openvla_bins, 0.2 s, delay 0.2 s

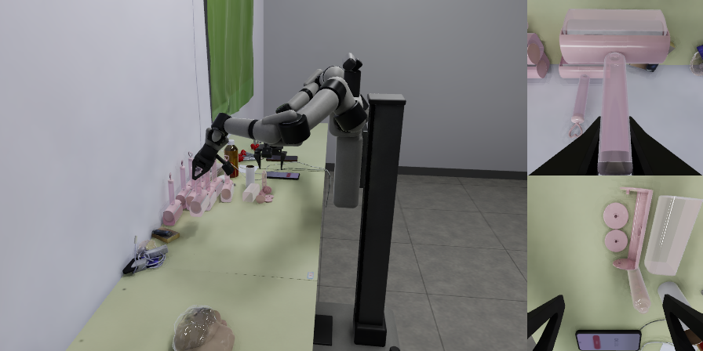R 30 -38 2107, 1 94 35, -99 -5 16, 89. L -245 1 1774, -49 79 37, -14 35 -93, 22. Camera 825, 0 -94 -34

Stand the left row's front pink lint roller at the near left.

128 128 128 128 128 128 252 156 162 87 125 128 128 33
